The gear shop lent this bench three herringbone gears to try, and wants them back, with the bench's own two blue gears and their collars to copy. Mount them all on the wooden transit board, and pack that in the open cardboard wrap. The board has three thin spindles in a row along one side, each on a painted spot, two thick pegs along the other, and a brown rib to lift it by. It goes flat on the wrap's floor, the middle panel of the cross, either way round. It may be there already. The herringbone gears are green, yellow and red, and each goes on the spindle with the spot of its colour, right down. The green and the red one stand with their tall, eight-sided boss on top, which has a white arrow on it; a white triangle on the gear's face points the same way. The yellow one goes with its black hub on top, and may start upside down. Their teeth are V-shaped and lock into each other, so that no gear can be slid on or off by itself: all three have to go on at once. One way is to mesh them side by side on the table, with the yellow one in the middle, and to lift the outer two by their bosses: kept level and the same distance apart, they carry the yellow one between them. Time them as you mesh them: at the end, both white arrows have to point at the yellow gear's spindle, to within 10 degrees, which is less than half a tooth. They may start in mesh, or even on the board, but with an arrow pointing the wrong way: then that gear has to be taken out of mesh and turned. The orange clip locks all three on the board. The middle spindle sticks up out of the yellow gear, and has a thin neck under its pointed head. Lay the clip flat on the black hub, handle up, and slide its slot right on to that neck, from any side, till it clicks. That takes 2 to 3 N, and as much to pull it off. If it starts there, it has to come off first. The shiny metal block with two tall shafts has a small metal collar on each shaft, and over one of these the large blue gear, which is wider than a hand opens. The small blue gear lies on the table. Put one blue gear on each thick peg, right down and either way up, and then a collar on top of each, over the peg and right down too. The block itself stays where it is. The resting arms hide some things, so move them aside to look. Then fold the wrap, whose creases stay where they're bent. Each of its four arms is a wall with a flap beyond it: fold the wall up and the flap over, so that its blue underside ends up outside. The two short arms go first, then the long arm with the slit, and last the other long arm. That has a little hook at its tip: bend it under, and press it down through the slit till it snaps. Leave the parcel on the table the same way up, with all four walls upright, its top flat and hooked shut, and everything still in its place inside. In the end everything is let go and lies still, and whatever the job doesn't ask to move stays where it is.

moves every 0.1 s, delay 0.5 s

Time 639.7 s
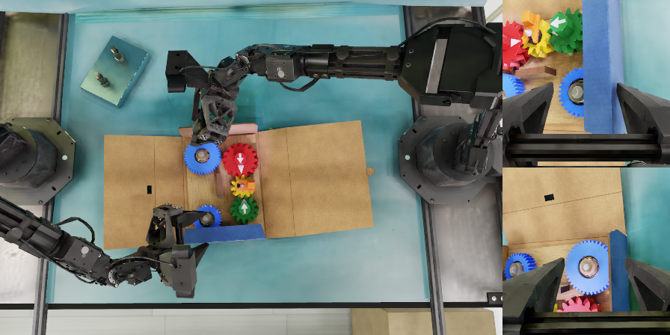C579 R470678296443575467497538593061 L481686248562571534503540409064

hold
hold
hold
R500501496
